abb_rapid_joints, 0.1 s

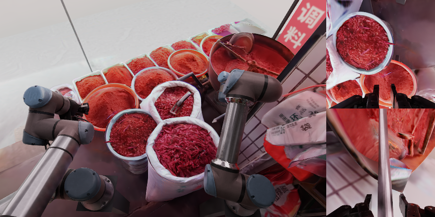R joints 76 -29 84 -162 -151 132, 680 -608 290, -8 -89 -45, 46 -44 77, 49. L joints 86 -125 143 -130 -94 -23, 329 435 526, 38 -9 -92, -29 94 -21, 22. Camera -133 48 1297, 55 0 -84, 3 -100 3
T_ROB_R: MoveAbsJ [76.4,-28.5,84.3,-162.4,-151.5,132.2], vmax, fine, tool0;
T_ROB_R: g_MoveTo 48.5;
T_ROB_L: MoveAbsJ [86.3,-125.2,142.9,-129.6,-93.6,-22.9], vmax, fine, tool0;
T_ROB_L: g_MoveTo 21.5;

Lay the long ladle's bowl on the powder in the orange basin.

T_ROB_R: MoveAbsJ [76.3,-28.4,84.4,-162.7,-151.4,132.0], vmax, fine, tool0;
T_ROB_R: g_MoveTo 7.1;
T_ROB_L: g_MoveTo 21.0;
